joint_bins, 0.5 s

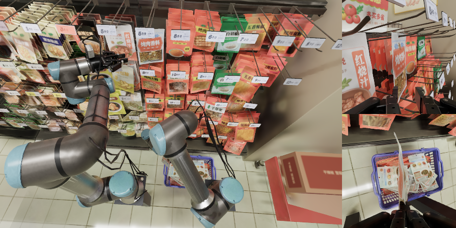R joints 130 -39 112 -144 -103 -126, 303 92 656, -9 -37 -92, -19 -90 38, 2. L joints 107 -86 106 -168 -159 -147, 542 300 1373, 55 -81 -18, -83 -56 -5, 31. Camera -129 43 1941, 53 1 -85, 5 -100 2

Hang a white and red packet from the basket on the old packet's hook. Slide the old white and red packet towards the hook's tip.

128 128 128 128 128 128 1 127 131 128 120 128 121 88
